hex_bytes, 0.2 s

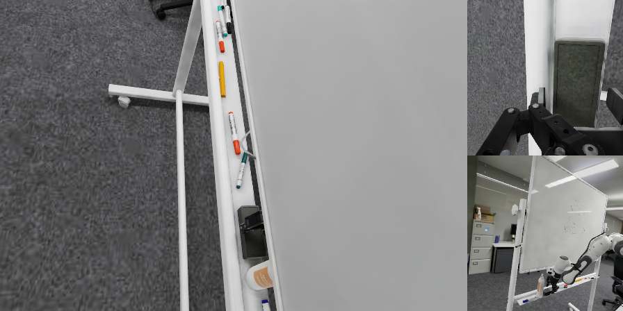R 266 657 186, -33 94 -4, 94 33 11, 70. Camera 708, 27 84 48, 95 -31 0

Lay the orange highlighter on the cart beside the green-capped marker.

81380B7CA80080080031E
